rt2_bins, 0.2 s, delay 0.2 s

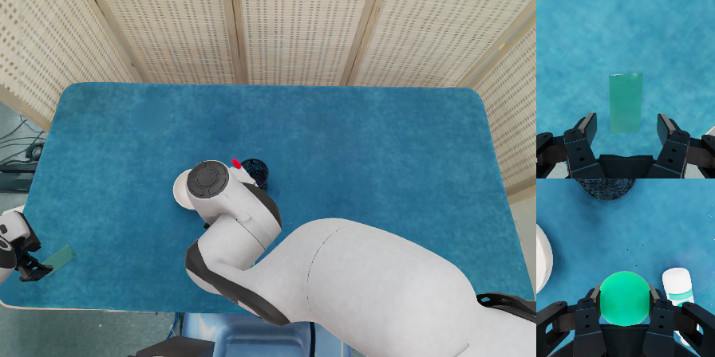R 402 136 85, -1 1 -100, -42 -91 -1, 42. L 253 596 69, 0 0 -100, -66 -75 0, 62. Camera 244 6 876, 35 6 -93, 14 -99 -1

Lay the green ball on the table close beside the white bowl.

0 127 143 125 129 128 136 250 128 128 128 128 128 128 68
